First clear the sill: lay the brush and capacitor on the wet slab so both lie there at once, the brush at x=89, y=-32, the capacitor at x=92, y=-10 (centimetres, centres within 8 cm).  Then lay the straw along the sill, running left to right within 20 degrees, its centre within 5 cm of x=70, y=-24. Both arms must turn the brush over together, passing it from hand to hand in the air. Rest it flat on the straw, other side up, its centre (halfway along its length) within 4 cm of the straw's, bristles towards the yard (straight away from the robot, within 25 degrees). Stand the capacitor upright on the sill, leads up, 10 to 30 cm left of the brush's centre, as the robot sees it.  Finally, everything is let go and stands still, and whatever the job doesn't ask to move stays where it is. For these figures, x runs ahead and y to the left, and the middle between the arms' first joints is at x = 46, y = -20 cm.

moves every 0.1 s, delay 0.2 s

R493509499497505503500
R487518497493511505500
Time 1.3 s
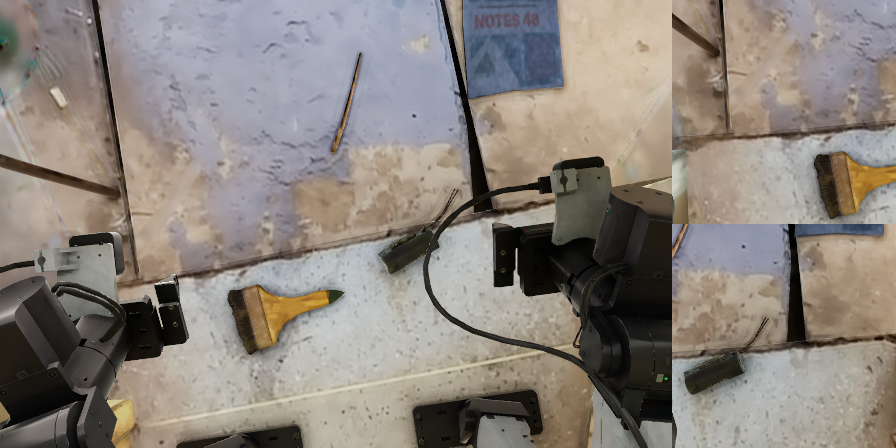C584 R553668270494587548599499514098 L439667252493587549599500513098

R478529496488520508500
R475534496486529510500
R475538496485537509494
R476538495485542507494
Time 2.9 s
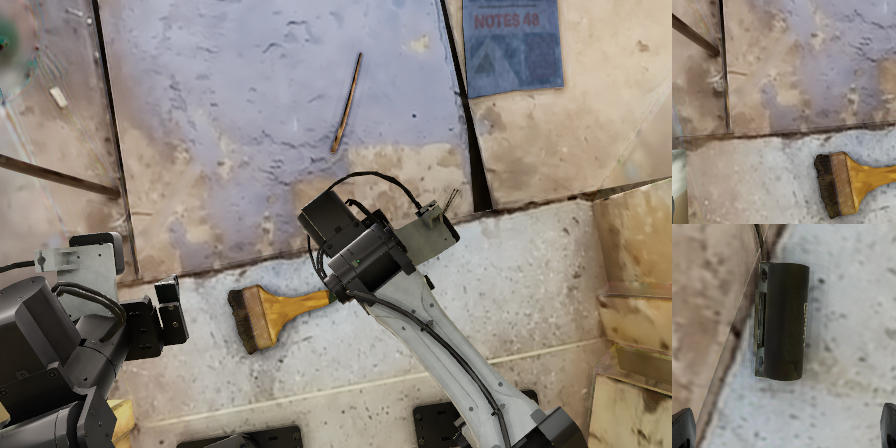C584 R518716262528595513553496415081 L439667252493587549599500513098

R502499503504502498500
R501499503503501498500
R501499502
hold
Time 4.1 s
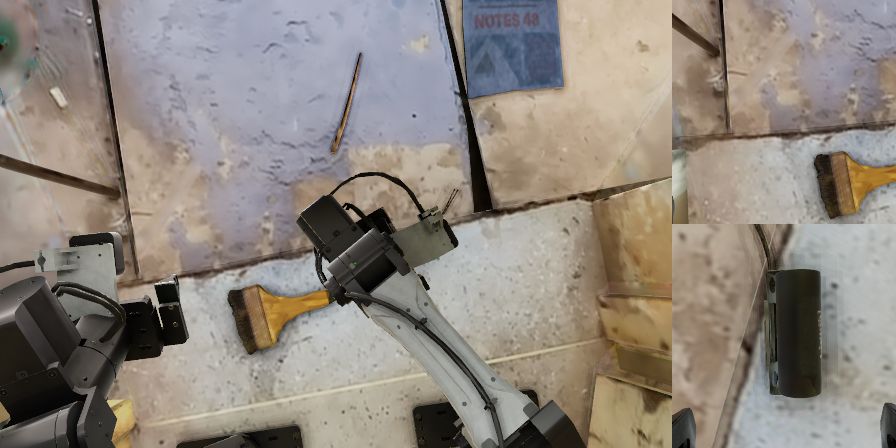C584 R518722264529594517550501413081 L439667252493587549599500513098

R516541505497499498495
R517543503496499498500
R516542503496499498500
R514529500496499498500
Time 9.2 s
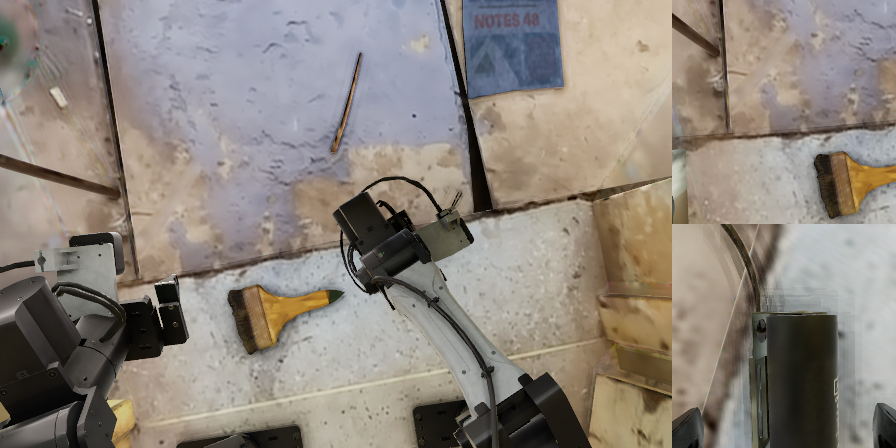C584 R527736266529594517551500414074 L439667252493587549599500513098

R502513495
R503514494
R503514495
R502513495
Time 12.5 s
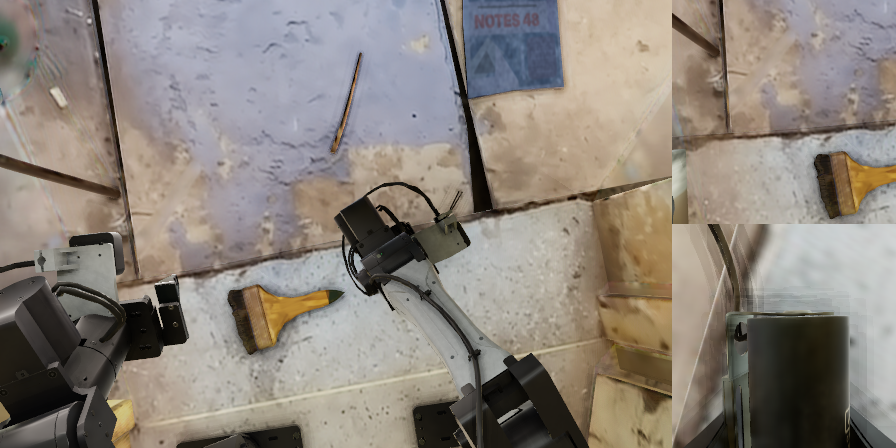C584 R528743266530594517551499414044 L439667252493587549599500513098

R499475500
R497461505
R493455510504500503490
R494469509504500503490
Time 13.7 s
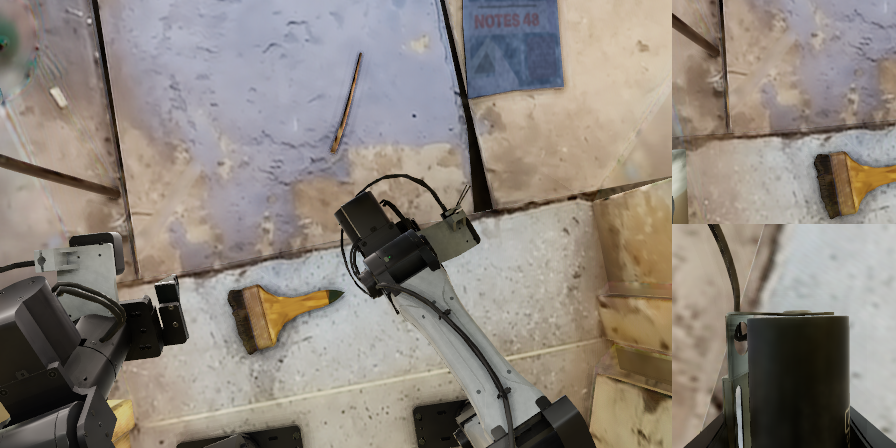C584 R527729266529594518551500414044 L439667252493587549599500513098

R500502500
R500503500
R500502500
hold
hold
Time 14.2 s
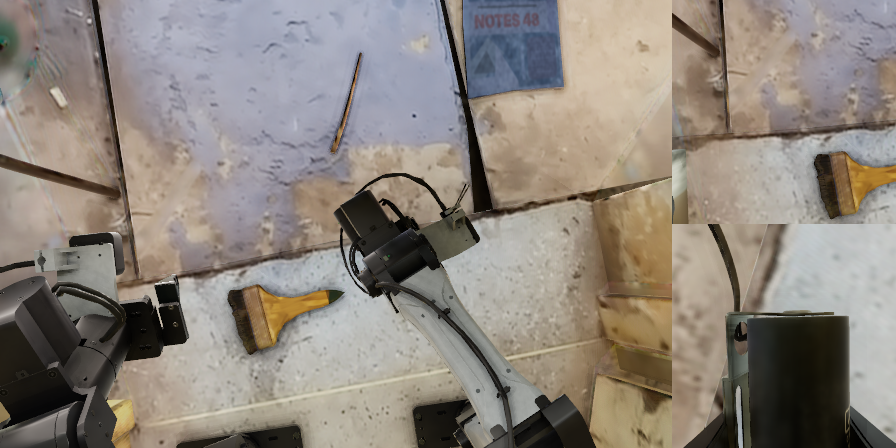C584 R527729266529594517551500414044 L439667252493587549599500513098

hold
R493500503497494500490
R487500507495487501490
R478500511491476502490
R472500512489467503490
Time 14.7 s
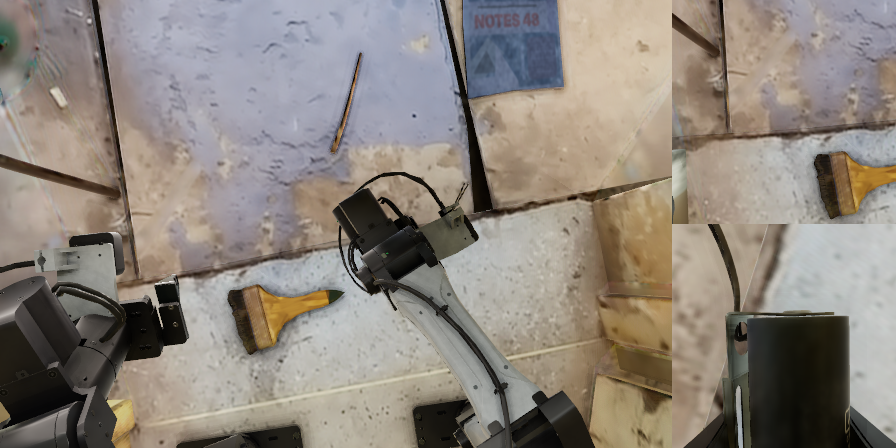C584 R526729267529594516554498416044 L439667252493587549599500513098

R469500513487459503490
R468500511487455503490
R468500510487453504490
R468500509488451505490
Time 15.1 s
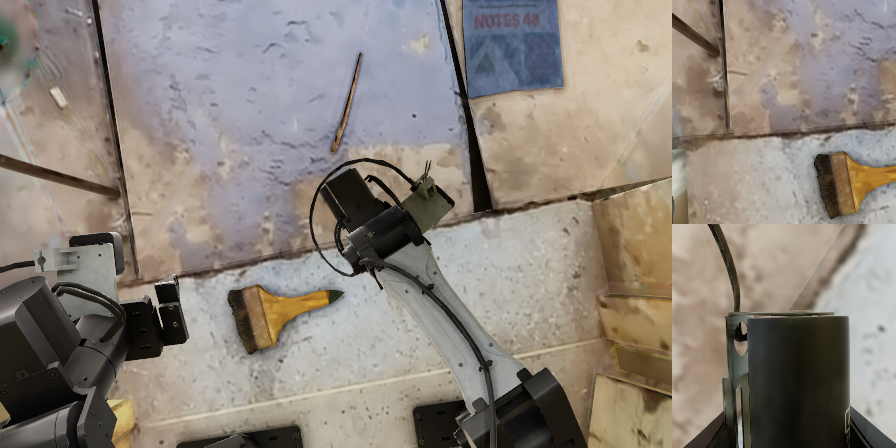C584 R518729273521597514579492439044 L439667252493587549599500513098

R468500509489450505490
R469501508490450505490
R470501508491450506490
R470501507492450507490
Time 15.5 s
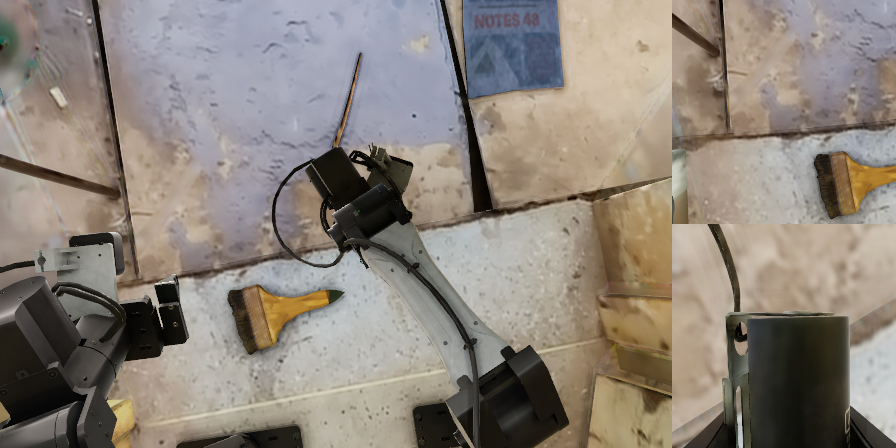C584 R509728277511599511598491481044 L439667252493587549599500513098

R470500507494450508490
R470499508495450508490
R470499508496449509490
R470499508497449509490
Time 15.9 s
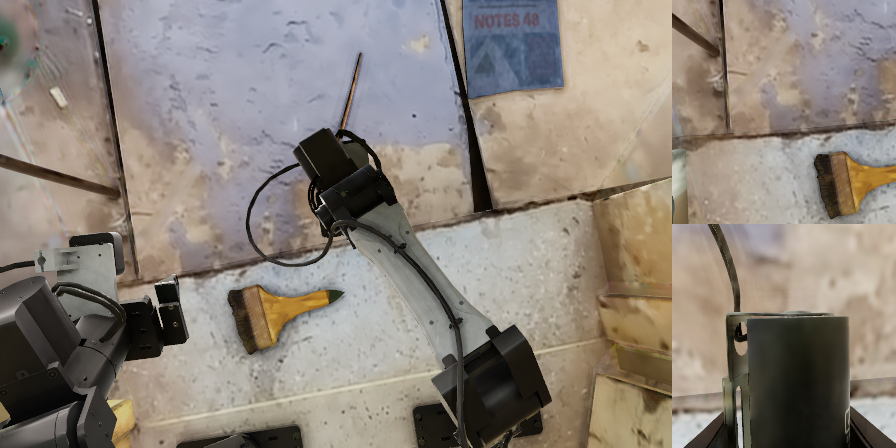C584 R501728281502600507596497528044 L439667252493587549599500513098

R470500508498450510490
R470499508499450511490
R469499509501450512490
R468499509502450512490
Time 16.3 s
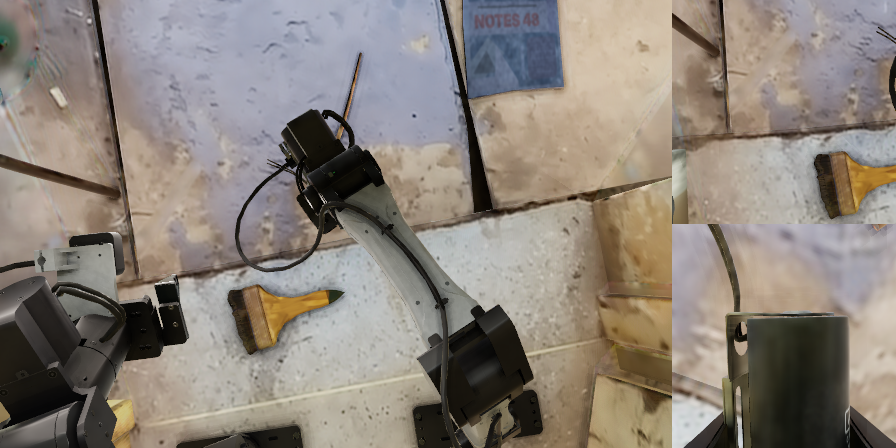C584 R493728285492600503572504569044 L439667252493587549599500513098

R467499509503451513490
R466499509504451513490
R464502509505451514490
R463504510506451515490
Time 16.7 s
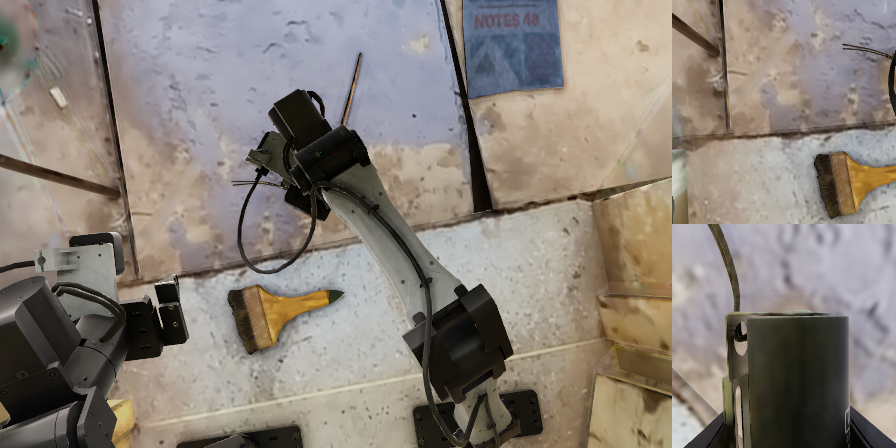C584 R484728290482598499533507594044 L439667252493587549599500513098

R463519510505460513490
R463532509504468511490
R471543504501479508490
R479546498499487506490
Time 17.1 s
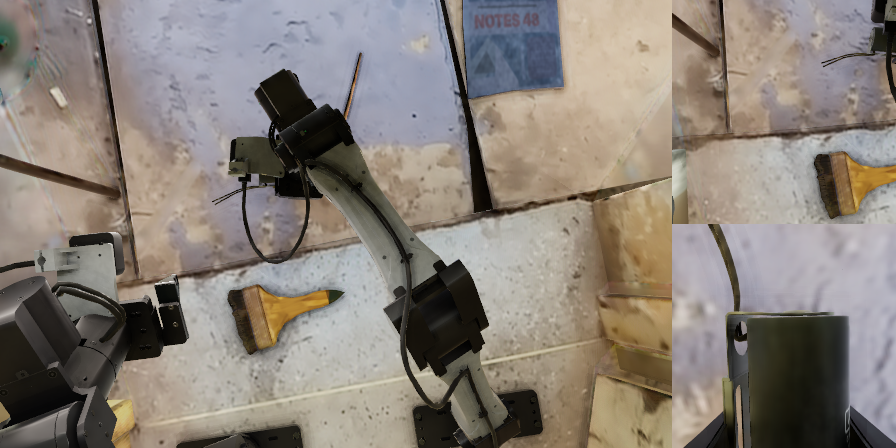C584 R475734296473596497494502600044 L439667252493587549599500513098

R486529493498492505490
R491515489497495503490
R494508487496496503490
R493507488496497503490
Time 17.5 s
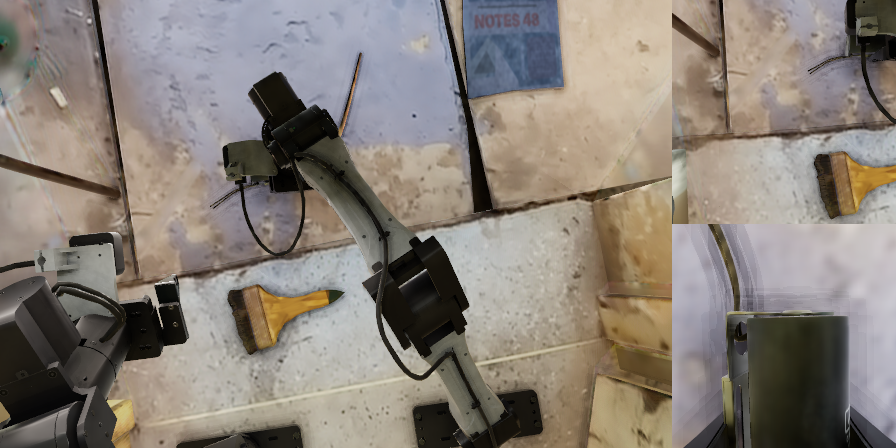C584 R471744298471596497485499599044 L439667252493587549599500513098

R494507488496497503490
R494507488496498503490
R495505490497498502490
R496502493
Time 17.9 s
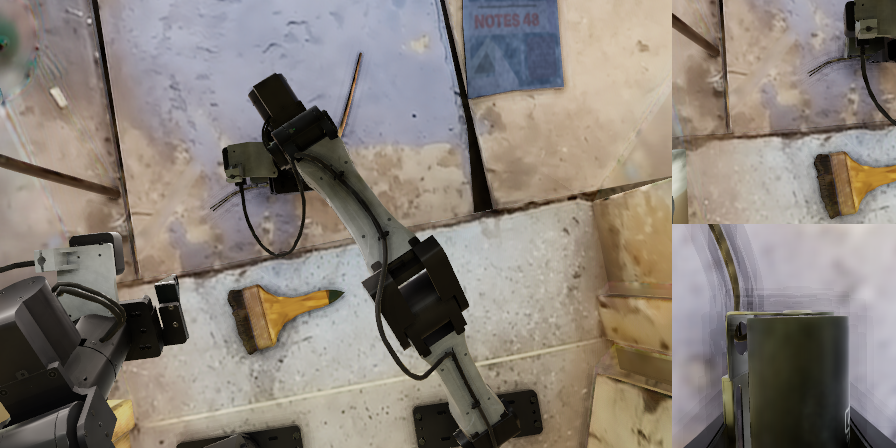C584 R471745297470595495483500599044 L439667252493587549599500513098

R497499497499499501527
R500499499500500500527
R503483499500500500522
R506467498
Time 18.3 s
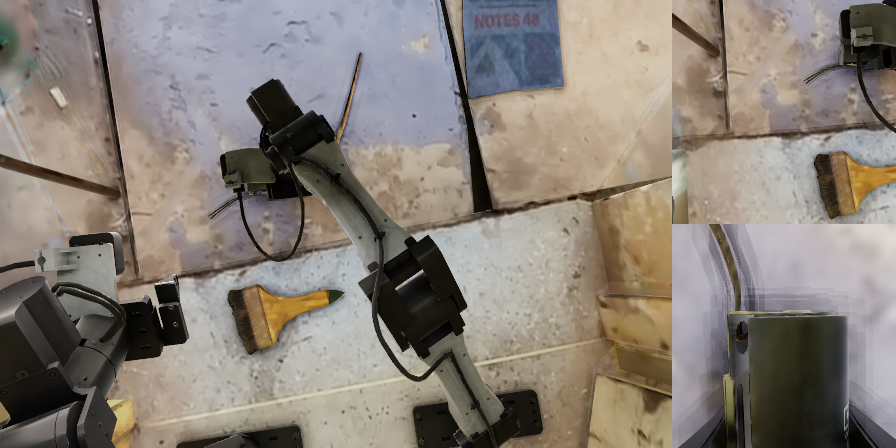C584 R469746295468595492482502598069 L439667252493587549599500513098

R509445493
R508424494506501503500
R512419480508499503500
R515426466509497503500
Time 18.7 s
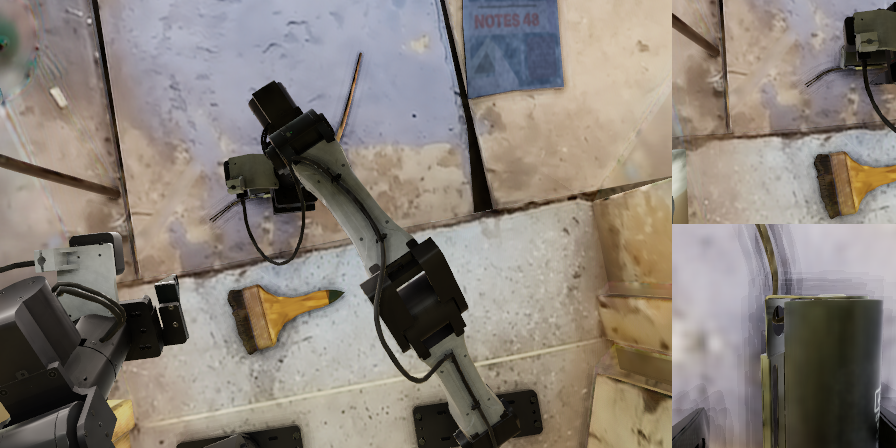C584 R473740289473595485482510598069 L439667252493587549599500513098

R522452446506495499500
R524476437504494496500
R526488435504494494500
R527490438505495493500
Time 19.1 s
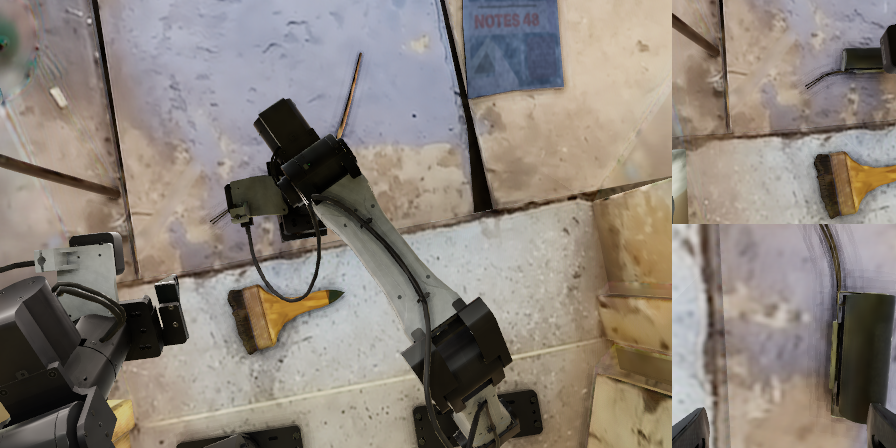C584 R478722273471595488477505597069 L439667252493587549599500513098

R527488442506496494500
R525487446507498495500
R518490469506501496500
R511493490505503497500
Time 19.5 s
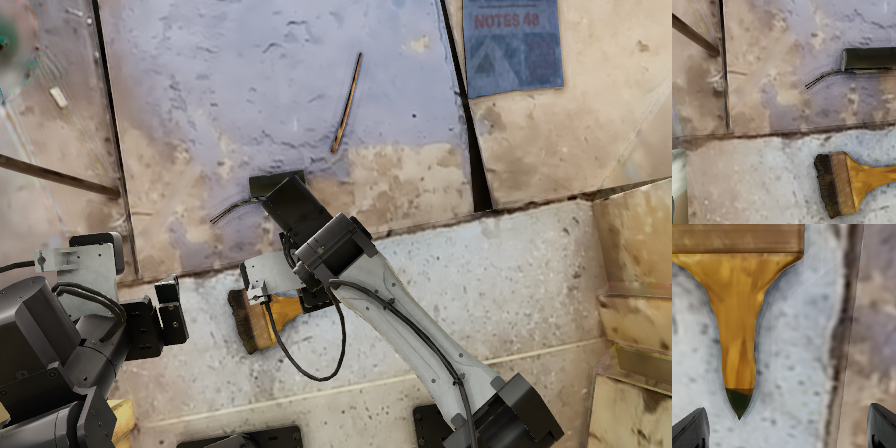C584 R486720250477596487467505594069 L439667252493587549599500513098

R508497504504504497500
R507499505504504497500
R506498505504503498500
R506498505504503498500
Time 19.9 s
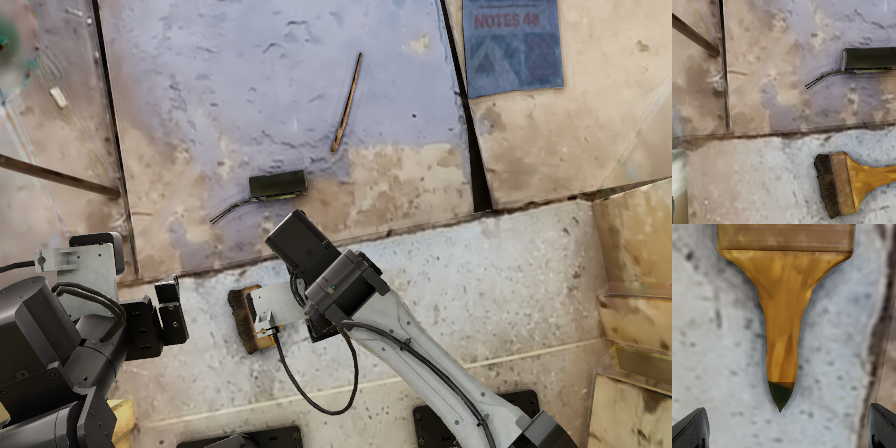C584 R487719247477597488467504594069 L439667252493587549599500513098

R505497504503503498500
R503496503502502499500
R502498502
R501498501
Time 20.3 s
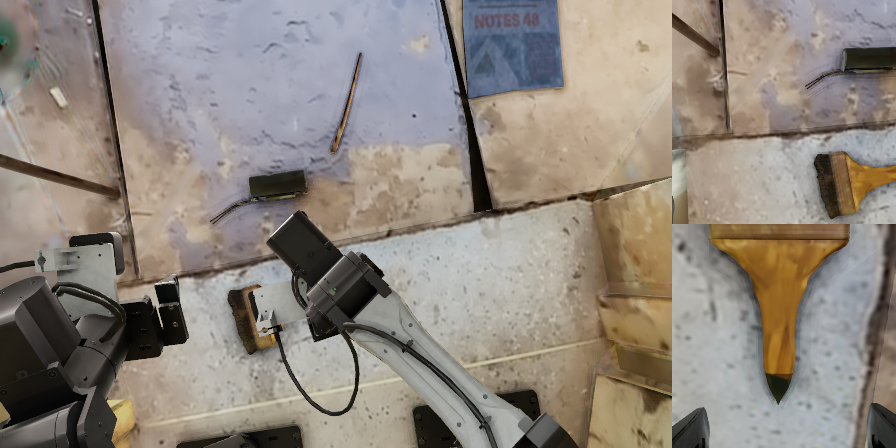C584 R488718247479597491469502595069 L439667252493587549599500513098

hold
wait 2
R498514497500500500495
R495528495500499501495
R496531493
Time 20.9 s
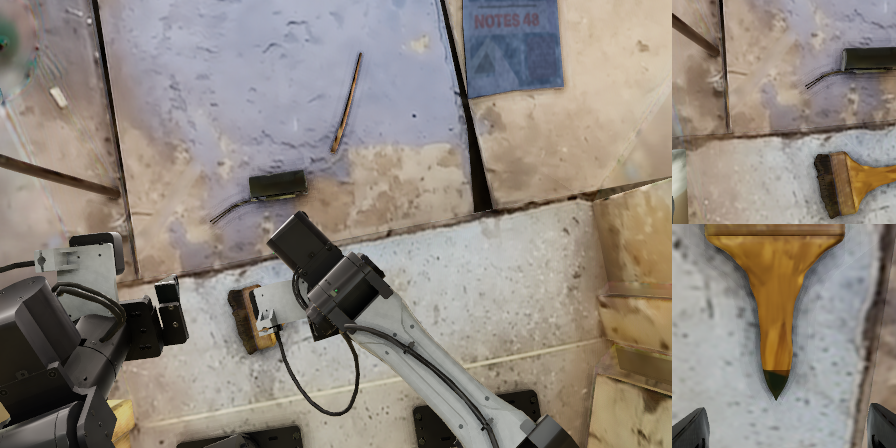C584 R488719248478597493470500595068 L439667252493587549599500513098

R496536489498499498491
R494541490498499498491
R495548489497499497500
R497553490496499496495
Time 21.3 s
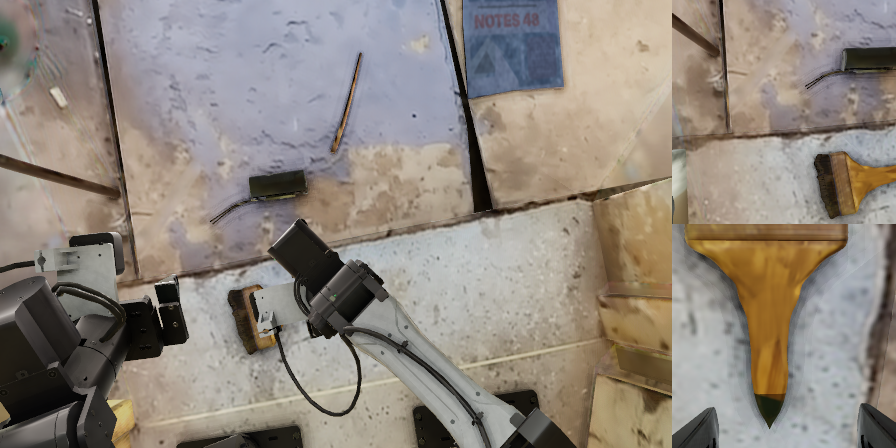C584 R486727247475597495469497595057 L439667252493587549599500513098

R498553490496500495495
R500540491496500495500
R502525492496500496500
R502514494497500497500
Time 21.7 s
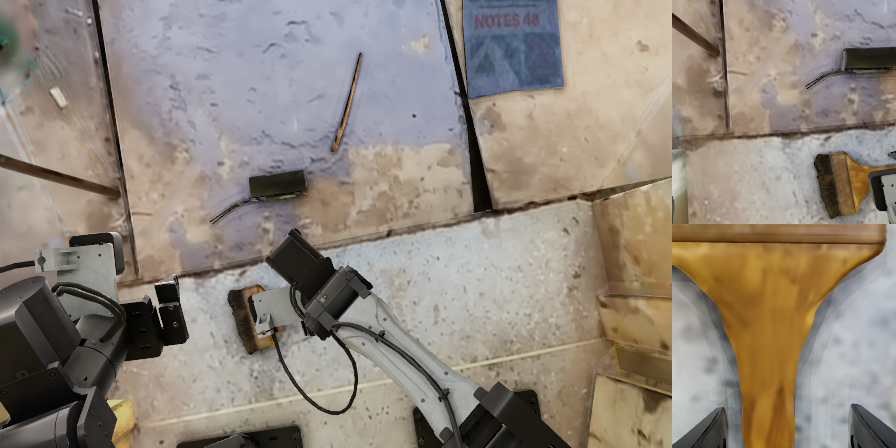C584 R484741246476597494469498595053 L439667252493587549599500513098

R501511495498499498500
R501512495498499498500
R501512495498499498500
R502510495498499497500
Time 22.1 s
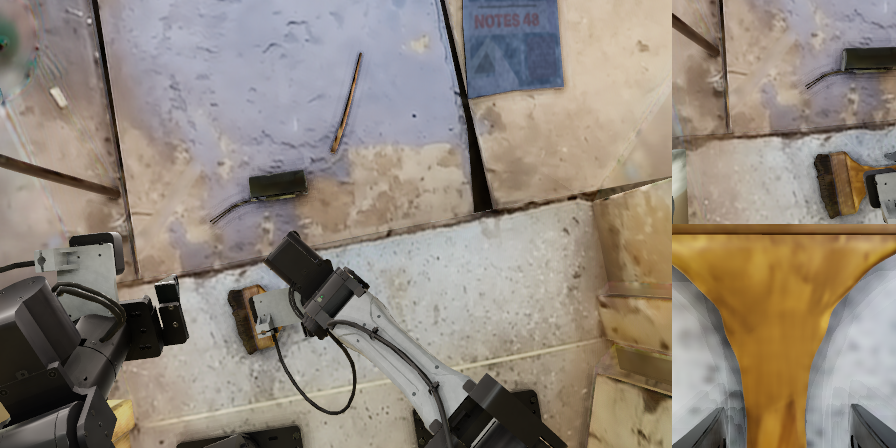C584 R484742245477597494469499595053 L439667252493587549599500513098

R501506497
R500503499
R500501500500500500460
R500500500500500500460
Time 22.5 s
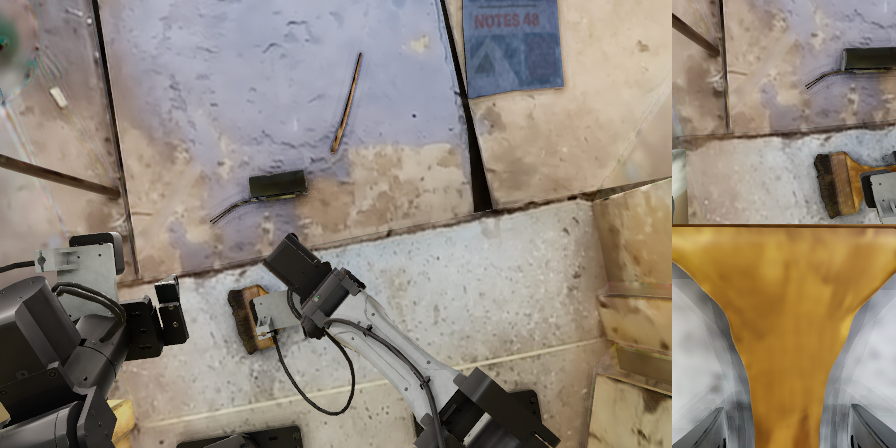C584 R485744244479597492469501595053 L439667252493587549599500513098

R500500500500500500469
R500500500500500500470
R500500500500500500470
R500500500500500500470
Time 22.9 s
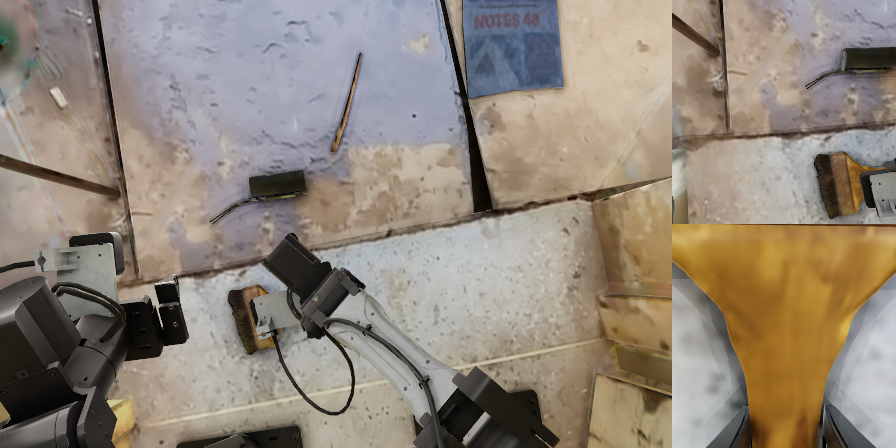C584 R485744244479597492469501595031 L439667252493587549599500513098

R500490500
R500480500
R498462501
R495447504502500503490
R488451510505500507490
R483462513507500509490
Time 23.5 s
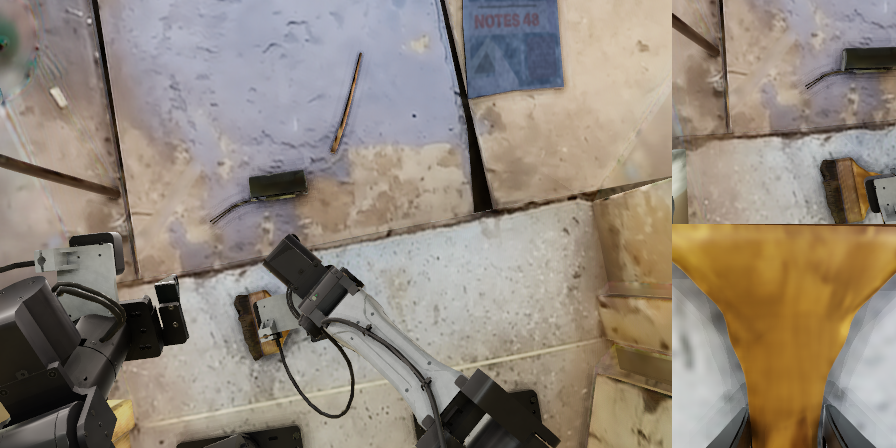C584 R489740241487598486469509595031 L439667252493587549599500513098

R488476509505500507490
R491482506503500505490
R491482506503500505490
R491482506504500506490
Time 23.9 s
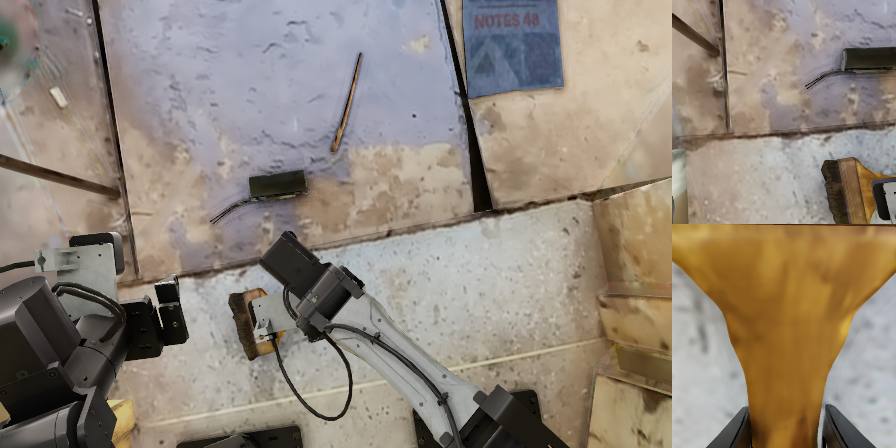C584 R486735243483598489469505595031 L439667252493587549599500513098

R492484505503500505490
R494487504502500504490
R496493502
hold
